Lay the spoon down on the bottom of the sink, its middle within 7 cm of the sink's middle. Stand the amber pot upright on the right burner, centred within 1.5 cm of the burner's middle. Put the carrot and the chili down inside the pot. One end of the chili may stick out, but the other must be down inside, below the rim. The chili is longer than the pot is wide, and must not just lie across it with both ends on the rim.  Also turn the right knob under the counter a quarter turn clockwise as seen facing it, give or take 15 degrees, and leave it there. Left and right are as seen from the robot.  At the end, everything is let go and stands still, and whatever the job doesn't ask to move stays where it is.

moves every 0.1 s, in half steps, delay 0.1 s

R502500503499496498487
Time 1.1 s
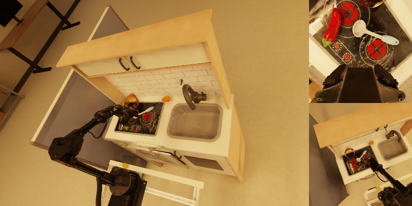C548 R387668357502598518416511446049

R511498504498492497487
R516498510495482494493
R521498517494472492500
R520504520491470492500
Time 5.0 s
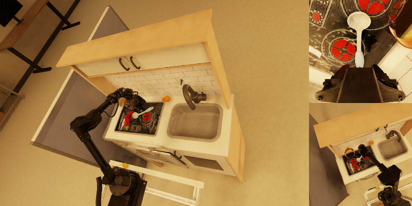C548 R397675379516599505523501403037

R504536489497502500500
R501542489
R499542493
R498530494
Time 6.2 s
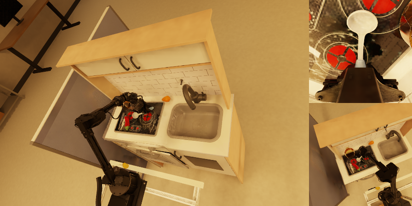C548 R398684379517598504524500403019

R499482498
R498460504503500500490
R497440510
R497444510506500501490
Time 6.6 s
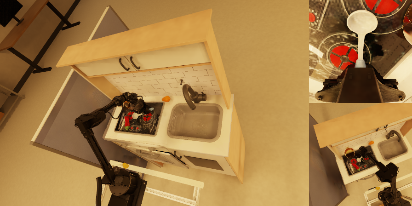C548 R398683377517599500523496403019

R497448512510500503490
R496464508507498502490
R498476507
R498482507
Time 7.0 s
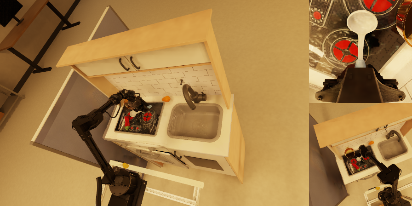C548 R398678378517598502523498403019

R497482505
R497482505
R498482507
R498486504
R498492501
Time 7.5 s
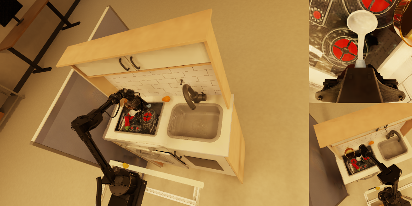C548 R398677378517599503523499403019

hold
hold
hold
R507502492498504501490
R515504486497510500490
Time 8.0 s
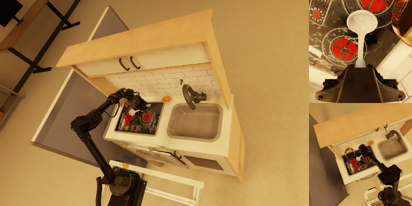C548 R398676378517599504523500403019

R539504475499522498490
R560506463499532498490
R570504460500538497490
R573502458499538498490
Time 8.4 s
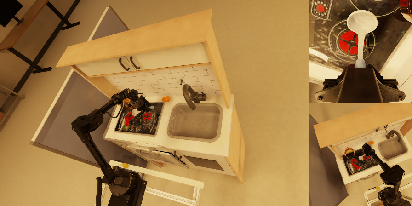C548 R405676374516599500508499400019

R552500472502526499490
R552500472500526497490
R561502465500532497490
R551502470500526497490
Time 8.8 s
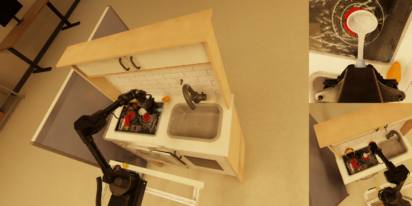C548 R415676368515599497488499401019

R555500470499528498490
R561500467499532498490
R549498475500526497490
R552504472499528498490
